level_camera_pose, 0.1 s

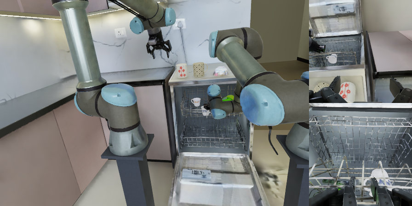R 364 558 1262, 17 71 69, -97 0 24, 30. L 28 127 1184, 14 91 40, -95 0 32, 87. Camera -315, -4 33 94, 99 13 0
R591639565517571569403500524030 L507532546514591540405500532087

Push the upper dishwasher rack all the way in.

R592639570517571569403500524029
